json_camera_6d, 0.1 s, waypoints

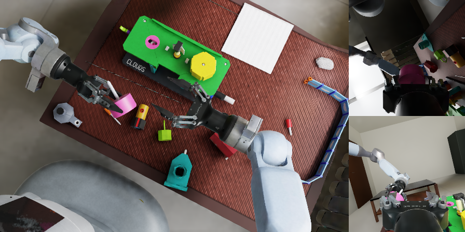R -30 -59 927, -88 -48 4, 46 -81 37, 80. L -128 -23 961, 84 54 5, 14 -30 94, 66. Camera 1118, 0 -15 -99
{"right": {"position": [-0.030, -0.059, 0.927], "rotation": [0.144, -0.341, -0.929, 0.461, -0.808, 0.368], "gripper": 0.080}, "left": {"position": [-0.128, -0.023, 0.961], "rotation": [-0.520, 0.790, 0.325, 0.135, -0.300, 0.944], "gripper": 0.066}}

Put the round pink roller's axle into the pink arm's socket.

{"right": {"position": [-0.062, -0.032, 0.926], "rotation": [0.341, -0.214, -0.915, 0.551, -0.743, 0.379], "gripper": 0.081}, "left": {"position": [-0.114, -0.031, 0.945], "rotation": [-0.358, 0.923, 0.139, 0.149, -0.090, 0.985], "gripper": 0.025}}
